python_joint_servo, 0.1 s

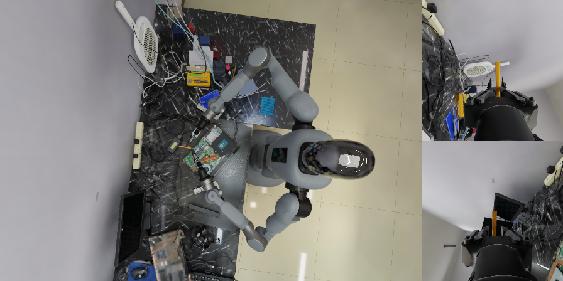R joints 10 42 -81 93 152 -8 -36, 559 5 269, 45 89 7, 18 -1 -98, 30. L joints 54 -42 2 -101 -127 25 13, 528 28 265, 53 -85 9, -18 0 98, 9. Camera 415 42 1419, 1 -7 -100, -99 -14 0
right.servo_j([0.179, 0.727, -1.417, 1.622, 2.645, -0.133, -0.632])
right.gripper.move(0.030)
left.servo_j([0.939, -0.730, 0.037, -1.757, -2.214, 0.435, 0.223])
left.gripper.move(0.009)

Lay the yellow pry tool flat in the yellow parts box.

right.servo_j([0.151, 0.735, -1.377, 1.616, 2.639, -0.134, -0.614])
left.gripper.move(0.003)
